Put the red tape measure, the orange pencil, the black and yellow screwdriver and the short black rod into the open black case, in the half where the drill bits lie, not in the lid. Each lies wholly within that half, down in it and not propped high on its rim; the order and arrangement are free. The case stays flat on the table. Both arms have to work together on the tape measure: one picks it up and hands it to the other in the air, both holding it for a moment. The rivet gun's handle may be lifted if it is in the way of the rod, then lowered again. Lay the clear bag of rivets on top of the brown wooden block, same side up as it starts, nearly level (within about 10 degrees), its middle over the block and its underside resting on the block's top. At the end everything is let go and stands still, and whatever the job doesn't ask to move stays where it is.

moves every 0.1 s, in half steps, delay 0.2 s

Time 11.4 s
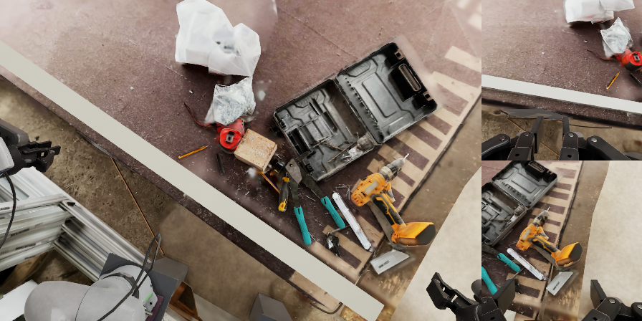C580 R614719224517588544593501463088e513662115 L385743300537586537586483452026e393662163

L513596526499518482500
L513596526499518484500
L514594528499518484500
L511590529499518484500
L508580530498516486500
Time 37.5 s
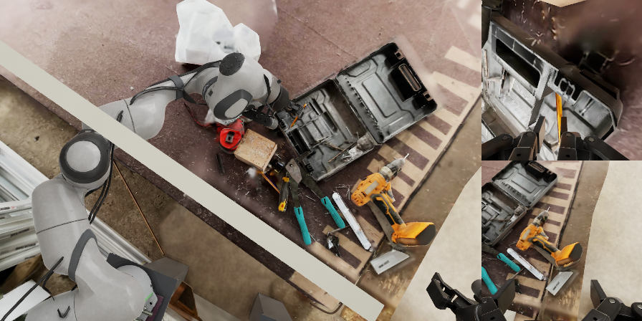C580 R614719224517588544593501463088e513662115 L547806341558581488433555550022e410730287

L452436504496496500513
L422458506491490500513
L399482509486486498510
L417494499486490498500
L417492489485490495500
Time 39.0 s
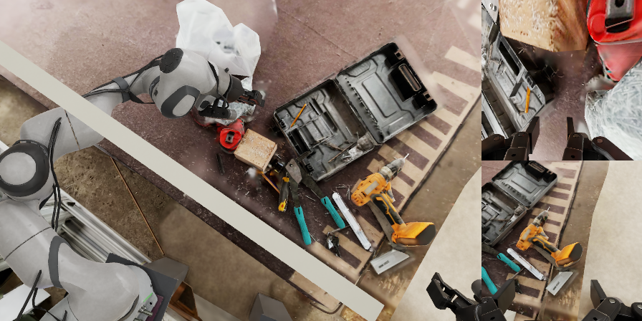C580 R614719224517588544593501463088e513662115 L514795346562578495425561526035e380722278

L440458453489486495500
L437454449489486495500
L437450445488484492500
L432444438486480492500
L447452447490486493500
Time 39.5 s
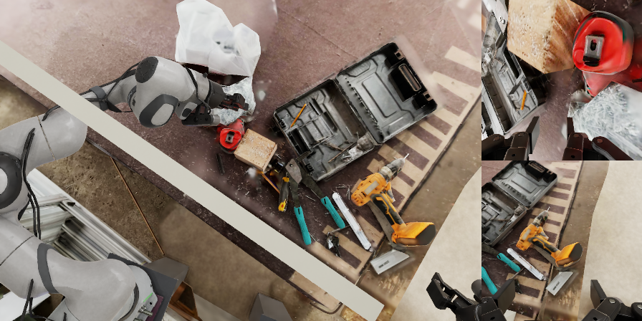C580 R614719224517588544593501463088e513662115 L501790341564577498424564514035e368717270

L447452447490484493500
L454452451490484493500
L461452451488484492500
L464454455489486495500
L469458462491488496500
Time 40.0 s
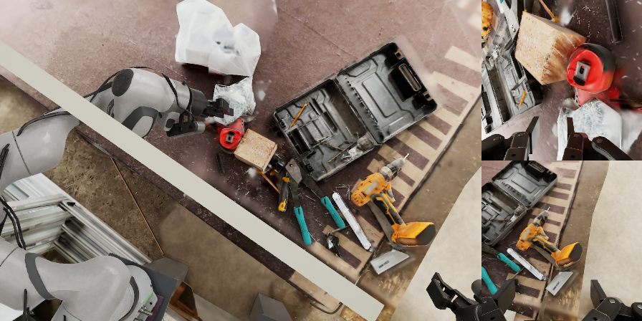C580 R614719224517588544593501463088e513662115 L491785334566575501425566501035e358712260

L479464469494490495500
L476460471490482493500e471482454
L469454472484470491500
L475458478486476492500
L481466480492486494500
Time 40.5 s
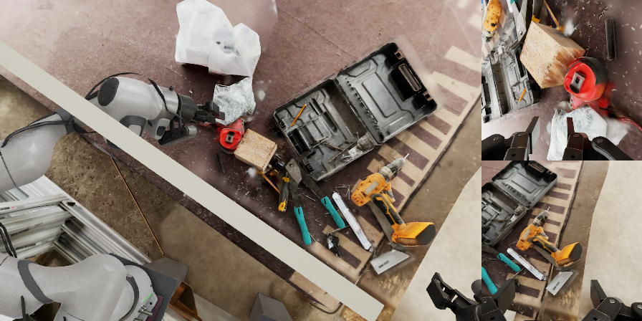C580 R614719224517588544593501463088e513662115 L485782330567574504426567490035e353709253

L492474483497494497500
L502476486
L508476488
L507478490
L505478494
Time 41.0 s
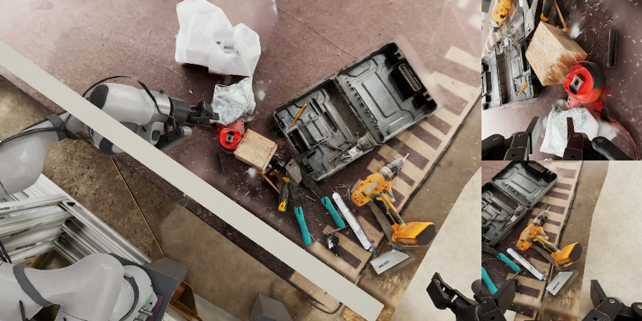C580 R614719224517588544593501463088e513662115 L481780329568573507429568480035e350707249

L505478494
L505478494
L505478494
L505478494
L503480493
L501486494
L498492495
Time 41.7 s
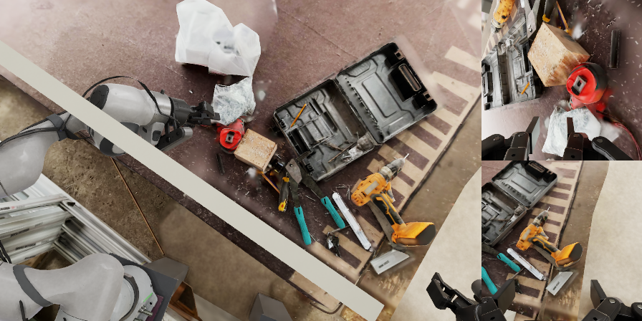C580 R614719224517588544593501463088e513662115 L482778328568573507429568481035e350707249

L495496496
L497498497
L497498497
L497498497
L497498497
L497498497
L497498497
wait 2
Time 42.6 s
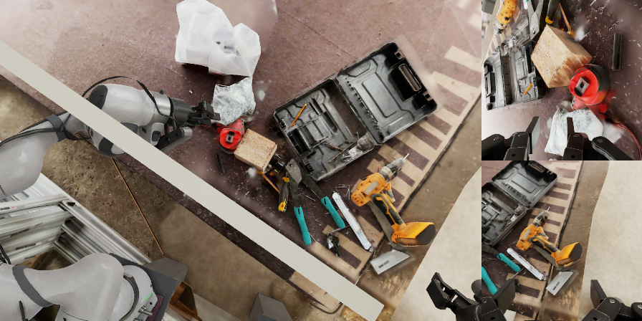C580 R614719224517588544593501463088e513662115 L482777328569572507430568480035e350706248

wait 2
L505506494499504502500e502504505
L515516472496508509500e506506511
L527534440492514518500e511510520
L540554408489520528500e518516532
L546572385491520540500e525524547
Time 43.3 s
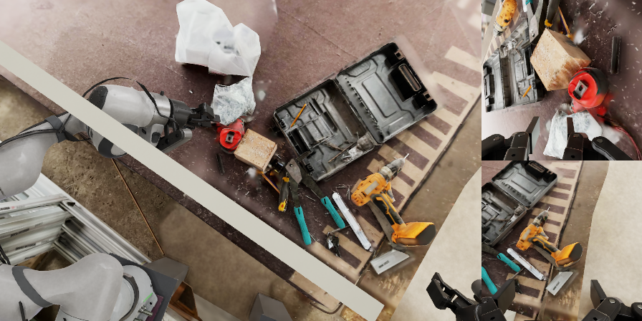C580 R614719224517588544593501463088e513662115 L483778325568573505429567481035e350706248

L542584374493520549500e532532556
L532590376500516557500e537540563
L517588391508510563500e540548567
L501582417519504564500e544554568
L491570448532494561500e546558567
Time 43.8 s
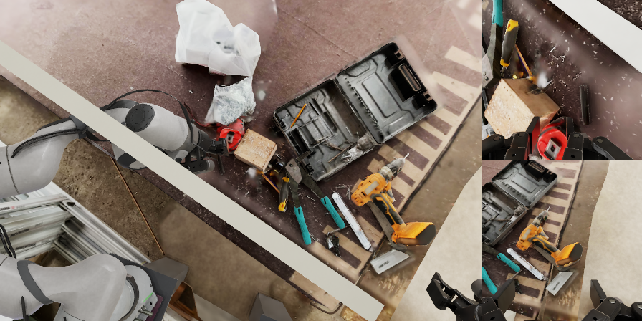C580 R614719224517588544593501463088e513662115 L487792302543590493410542489035e355707255

L487552481544486553500e548560564
L490530508553480544500e550560560
L497508531560474532500e549560556
L506486545563470522500e547558550
L512472550561470510500e545556545
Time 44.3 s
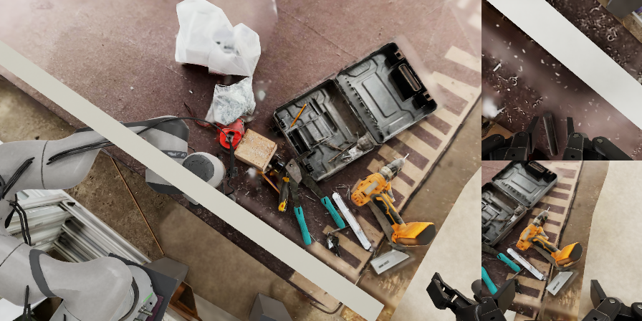C580 R614719224517588544593501463088e513662115 L483804292504599514400505492035e364712266

L519462546555472501500e540552538
L521462540544476496500e531548529
L517470530532482493500e521542521
L515482520519488493500e511538514
L514492513510492493500
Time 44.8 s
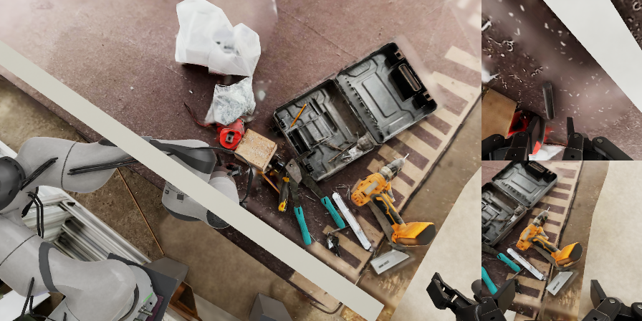C580 R614719224517588544593501463088e513662115 L483799299491588546402501479035e371716272

L514496508507494494500
L514496508504496495500
L515496507504496495500
L515498507504496495500
L515498505504496495500
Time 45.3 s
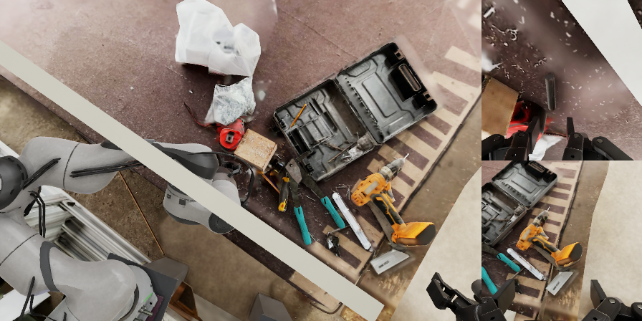C580 R614719224517588544593501463088e513662115 L483798300490586550403502476035e372716273

L515498505502496495500
L517498506502496495500
L517498506502496495500
L517498506504496495500
L515498507504496495500
L515498507504496495500
L517498506504498495500
L517520510505496494500
L519542515505496494500
L519558515503496493500e519514515
L522568514502498492500e525510518
L526560516502498492500
L523546522504498495500
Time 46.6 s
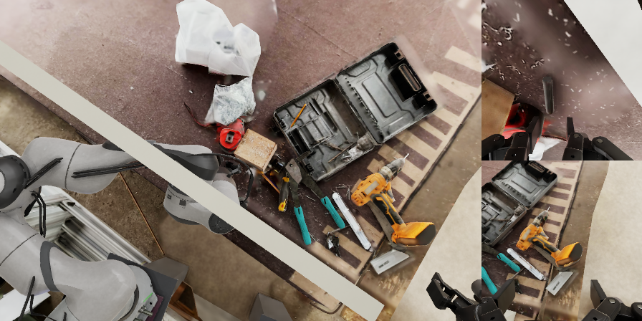C580 R614719224517588544593501463088e513662115 L482802301490585551403503475035e372717273

L523532522506498496500
L524524520506498496500e528486515
L523520517506498496500e526484514
L520518518506500496500
L518516519506500496500
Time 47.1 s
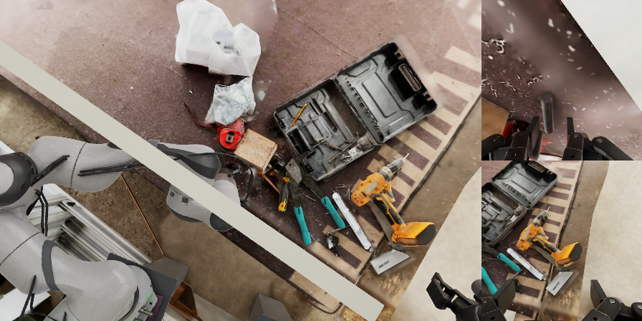C580 R614719224517588544593501463088e513662115 L483809301490586550403504474035e374718274

L517518516504500495500
L517516516504498495500
L518514515504498495500
L519512515504500495500
L520510514504500495500
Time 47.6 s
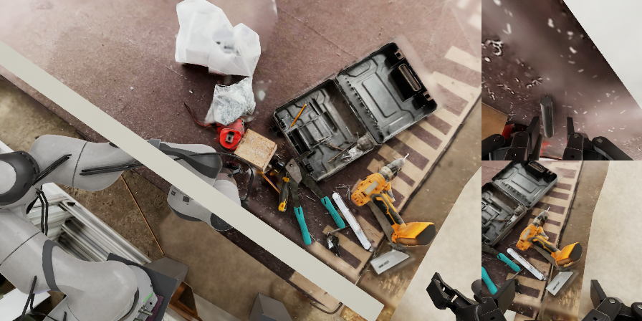C580 R614719224517588544593501463088e513662115 L483810302490586550403504474035e375716275

L520510514506500496465
L519510515506500496465
L519510515506500496469
L519510515504500495479
L518510515504500495488
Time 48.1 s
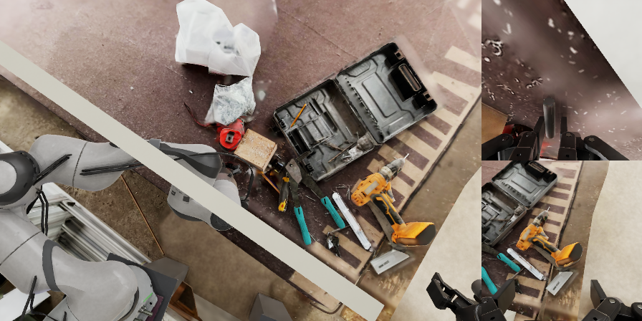C580 R614719224517588544593501463088e513662115 L483810302490586550403504475017e375716275

L518510513504500495489
L518510513504500495489
L518510513504500495490
L518510513504500495490
L518510513504500495490
L515510511
L512506508
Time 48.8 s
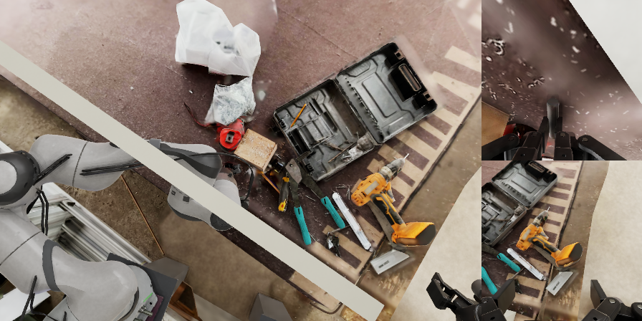C580 R614719224517588544593501463088e513662115 L484810302491586551403505475012e375716275

L507502503
L498476504e498482495
L491452505e486472487
L475432511
L459418512
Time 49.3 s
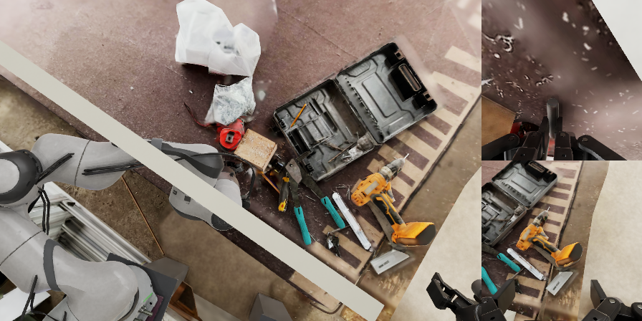C580 R614719224517588544593501463088e513662115 L485810304492585552403506475012e376716275

L459436508
L463458499
L474480490
L485490484
L491492485
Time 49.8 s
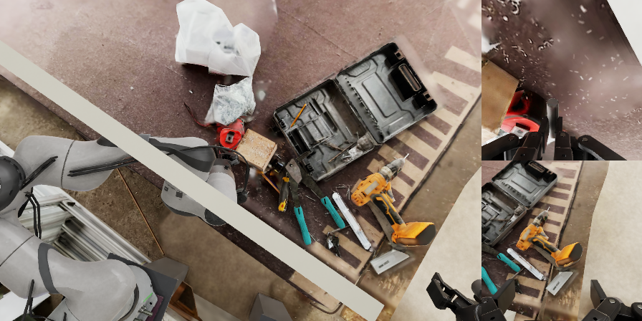C580 R614719224517588544593501463088e513662115 L482800307492584553404508473012e371711271

L491492485
L491490487
L492490490
L492490490
L492490490
L492490490
L492490490
L491490491
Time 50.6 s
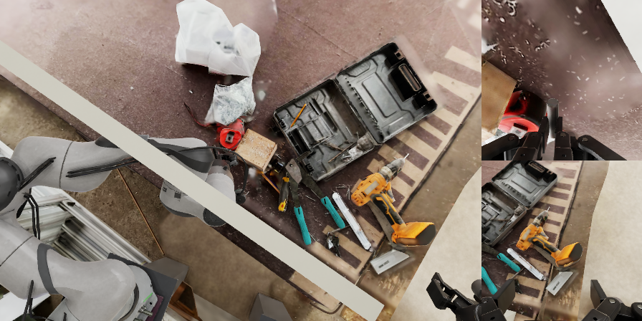C580 R614719224517588544593501463088e513662115 L482800307492584553404508474012e371711271

L491492496
L490496498
L492498498
L495500498
L495500498
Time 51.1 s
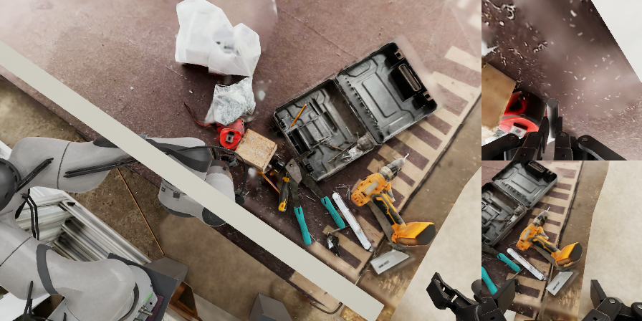C580 R614719224517588544593501463088e513662115 L481799306492585552403507475012e370711270

L496500498
L496500498
L496498498
L496498500
L496498500
L496500500
L496500500
L496500500
L485486518500502500490
L478472534501506498490
L487456558500520491490
L500446572500534487490
L525450575499540484490
L547456574499542484490
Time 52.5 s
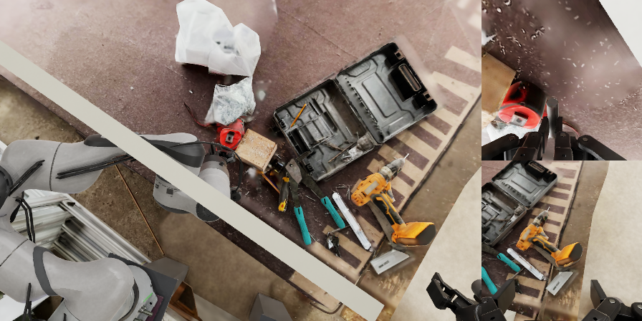C580 R614719224517588544593501463088e513662115 L480795310497585552402508481012e366710267

L559466562500536485490
L582476551498534486490
L596484544498532486490e531534538
L607488545498534486490e544532549
L588498534496526489490
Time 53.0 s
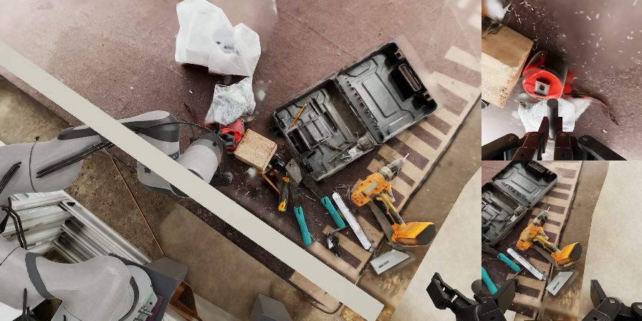C580 R614719224517588544593501463088e513662115 L486787321516584551401516504012e360711262

L588504534496524489490
L591508531494524489490
L601510533494526489490e558530551
L586514528493520490490e553524544
L589518527493520490490
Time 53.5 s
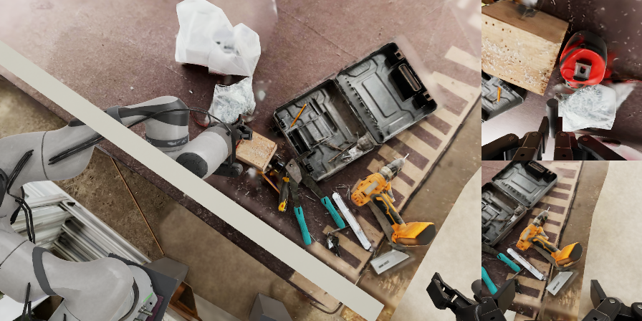C580 R614719224517588544593501463088e513662115 L501783327529583548405522521012e366713268

L593518527495522491490
L604518528495524491490
L586520524495520491490e561524539
L591524522495520491490e566526539
L594528521495522491490
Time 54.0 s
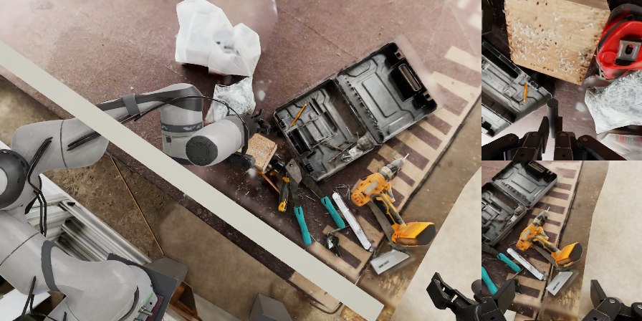C580 R614719224517588544593501463088e513662115 L516782331539581543409526533012e375715274

L601526524495524491490
L585526521497520492490
L590530519495520491490e571528532
L595536517495522491490e578530531
L604538519495524491490
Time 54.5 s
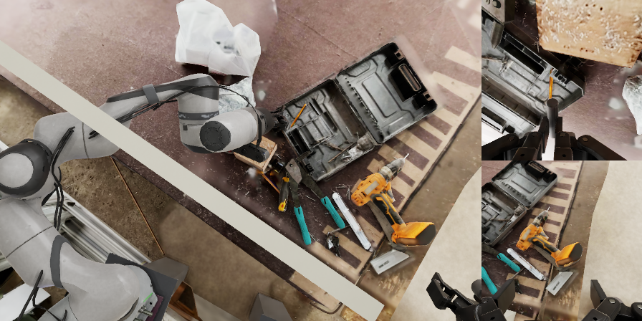C580 R614719224517588544593501463088e513662115 L531783334548580537416531544012e386717280

L584534519497518492490
L589538517497520492490
L593542514497522492490e582536522
L602548513496526489490e592540520
L584546514497520492490
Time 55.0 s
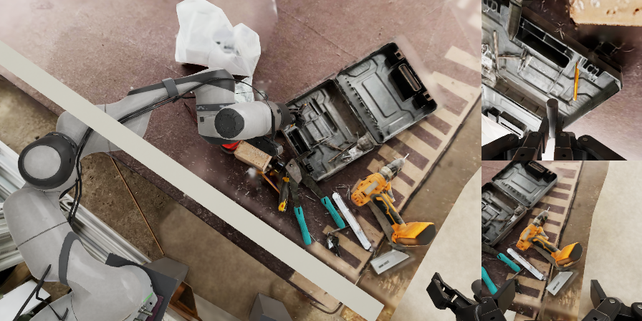C580 R614719224517588544593501463088e513662115 L545785336556578529423535554012e397720284

L586550513499522493490
L590554510500524491490
L591556508498524490490e587552507
L595568504497528488490e593562503
L593576503499528488490
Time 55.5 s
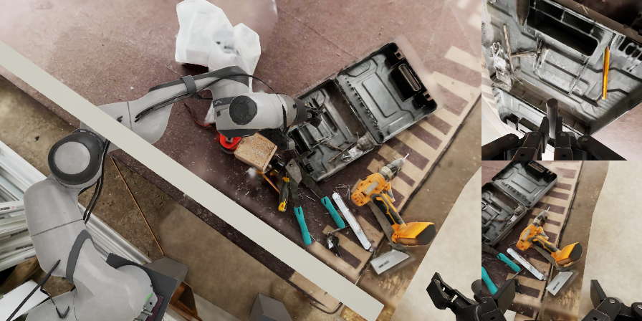C580 R614719224517588544593501463088e513662115 L560788337563575520434539564012e409724286

L577568504500524491490
L567568502499516493490
L555568501499512493490e565544492
L549562498500508496490e559534492
L536554499
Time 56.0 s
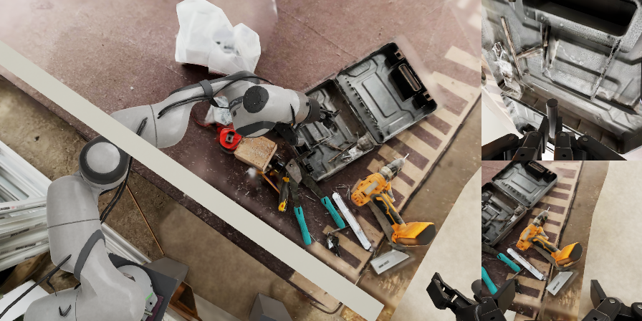C580 R614719224517588544593501463088e513662115 L573795336569571509447543573012e421731287

L529550500
L525546498
L521548498
L520550496e534512493
L518548495e531510494
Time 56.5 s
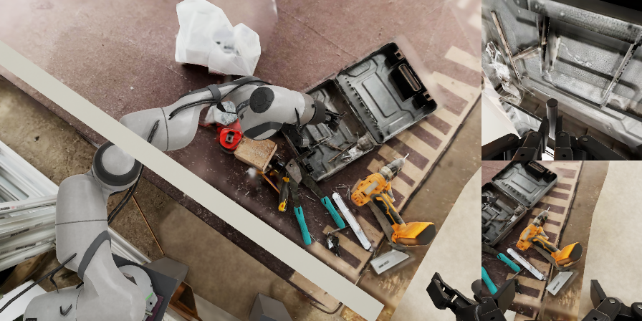C580 R614719224517588544593501463088e513662115 L578800336571570507449543574012e427734286

L516548494
L513546495
L512540497
L510536498
L507532499
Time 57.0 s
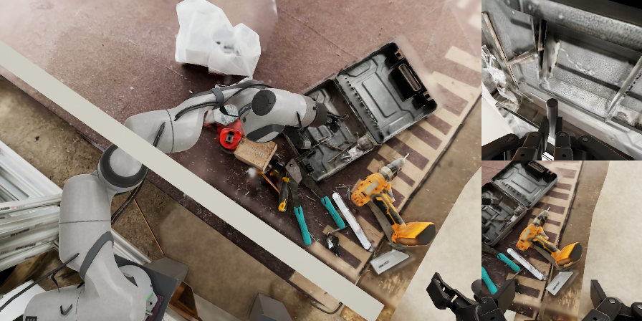C580 R614719224517588544593501463088e513662115 L580804335571570507450544574012e430735285

L507530499
L505530498
L506530496
L506530496
L506530496
L506530496
L506530496
L506530496
L506526496
L505518498
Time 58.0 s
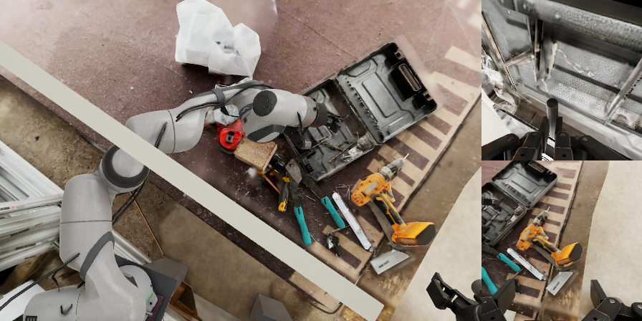C580 R614719224517588544593501463088e513662115 L580805335571570507449544574012e431735285

L504510500
L502504501
hold
hold
hold
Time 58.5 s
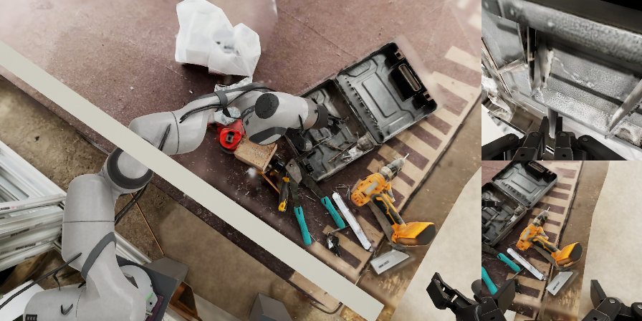C580 R614719224517588544593501463088e513662115 L581808335570571507449543575012e433736285

L497500501498500499516
L497500501498500499516
L498500499498500499516
L498498499498500499507
hold
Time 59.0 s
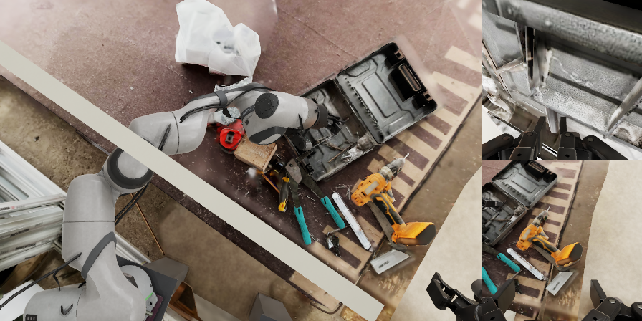C580 R614719224517588544593501463088e513662115 L581808335571570507449543574024e433736285

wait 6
L495484498
L490468498
L485444495
L477428492
L451438506498500504540
L426454521495496506540
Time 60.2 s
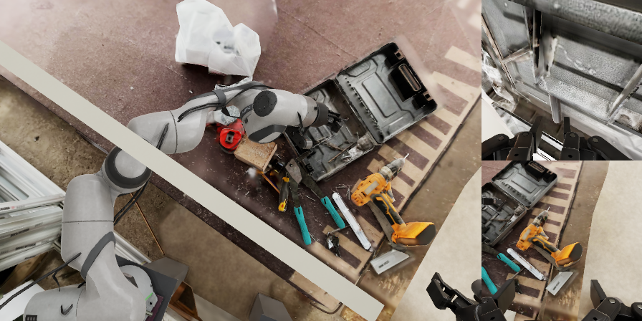C580 R614719224517588544593501463088e513662115 L581804336573568507450545574028e431736285

L407472535491492509540
L421486523491494509540
L419488518483490508540
L420486512477484507531
L426484508475484506522
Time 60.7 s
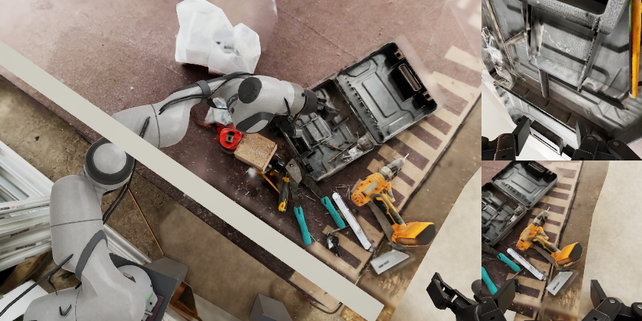C580 R614719224517588544593501463088e513662115 L571796343573568508447548569062e422732287

L416482510473478507513
L409480511467474509500e433446498
L420482503472476509500e444444497
L412482499469474510500
L408482495466472511500
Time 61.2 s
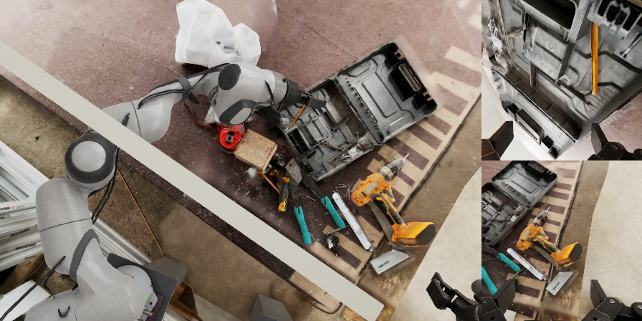C580 R614719224517588544593501463088e513662115 L558793349573568506440559554089e412731287

L421488490471476511500
L414486487468474512500
L406486484465472510500
L423490480469476510500
L416488477466474511500e440440482
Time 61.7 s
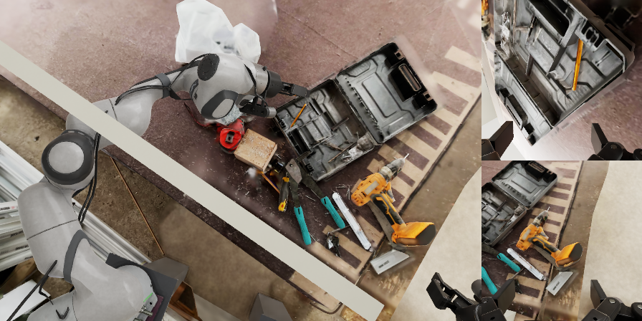C580 R614719224517588544593501463088e513662115 L545790353572569505434567534089e402726285

L410488472462470511500e436438477
L401486466457466511500
L391486464456464511500
L388488457455462512500
L388490451453462511500
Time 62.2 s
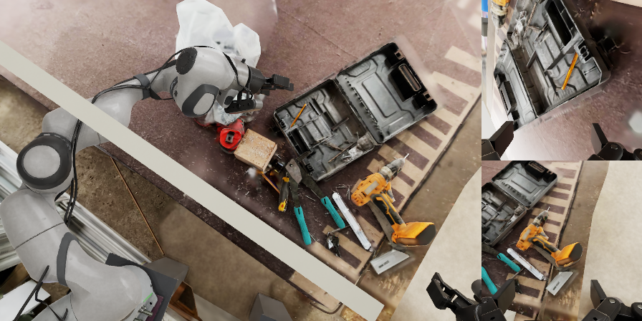C580 R614719224517588544593501463088e513662115 L531786353572569503431572507089e391721282

L394494443453462511500
L398496438453462511500
L405500434450462512500
L408502432450462512500
L411506431450462512500
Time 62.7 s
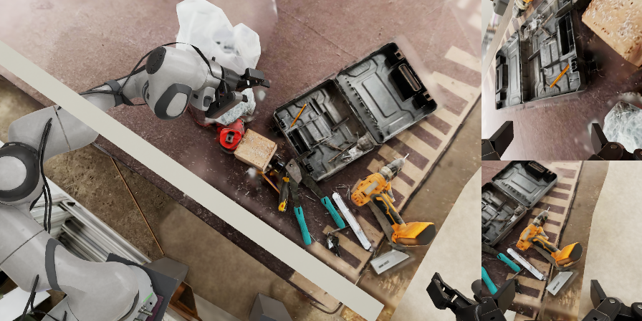C580 R614719224517588544593501463088e513662115 L514782349572569501434570473089e377715276

L414508428450462512500e440450444
L417512427450460512500e444454444
L420514424450460512500
L427518425449460510500
L429522424449460510500
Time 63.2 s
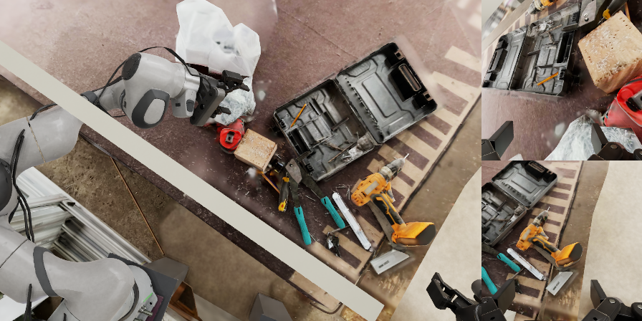C580 R614719224517588544593501463088e513662115 L501780342572569499443558442089e366710267

L436526424448460512500
L441530427448460512500
L447534429450460512500
L452538432451460511500
L457546436451458511500
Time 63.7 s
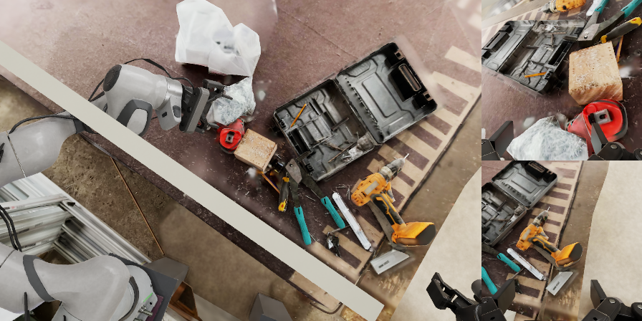C580 R614719224517588544593501463088e513662115 L491781333573568495459538417089e358707259

L460550442454458510500
L469546453463466509500
L475546458471474511500
L479544464475480511500
L482542468480482511500e503480493
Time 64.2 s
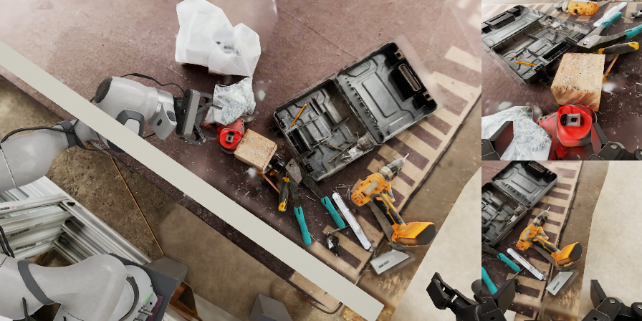C580 R614719224517588544593501463088e513662115 L485785326574567494477517404089e355704254

L483540470481484509500
L483540470482484510500
L485538471483486508500
L485538471485486509500
L486534474488488508500
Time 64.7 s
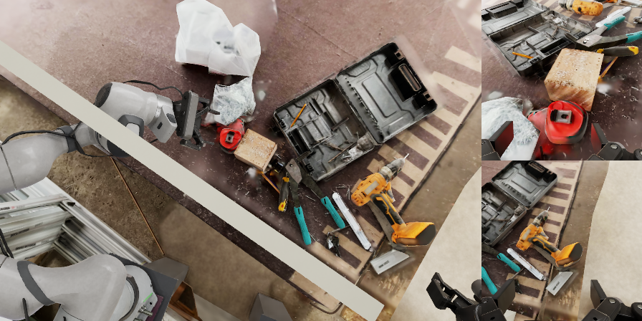C580 R614719224517588544593501463088e513662115 L484789323574567493483508402089e355704253

L487528476490490508500
L488524479490490508500
L487522481491492509500
L487520481492492507500
L487520481492492507500
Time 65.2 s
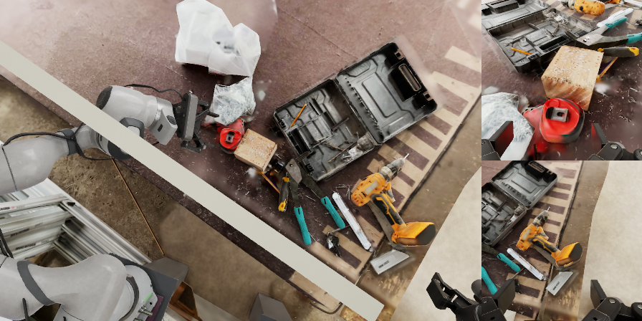C580 R614719224517588544593501463088e513662115 L484791322574566493485505401089e355704253

L487522481492492507500
L487522481492492507500
L487522481491494509500
L487522481491494509500
L487520481491494509500
L487520481491494509500
L487520481491494509500
L487520481491494509500
R499498502500498500500e503502497 L487520481491494509500
R494496504499490497500e509504489 L486520483494494508500
R489490506498478495500e521510479 L489516486497496507500
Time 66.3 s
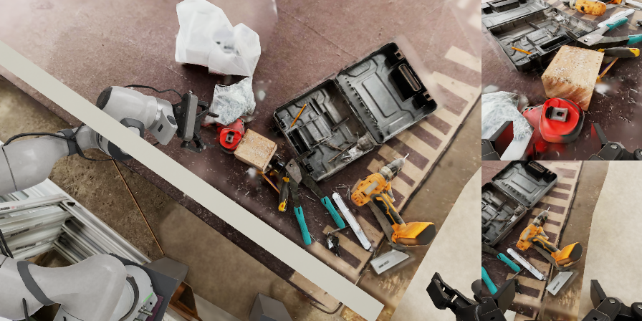C580 R614719224517588544593501463088e513662115 L484791322574567493487504401089e355704253

R482486510496462489500e537516462 L492508494
R475480511495448487500e555526446 L496504498
R469476510494436484500e574536435
R466476511495424482500e592544428
R466482511496416480500e611552425
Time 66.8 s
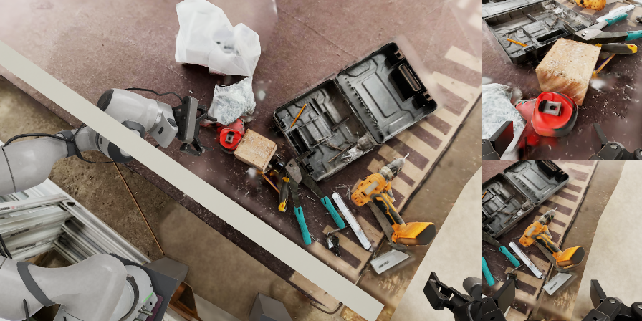C580 R612718226514588545598495480088e518664112 L483793320572569492488501401089e355702253

R468492512495406478500e632560428
R472504514495400478500e652568437
R474520519494394480500e669574452
R478536525495388482500e685582470
R481556531494384484500e697588491
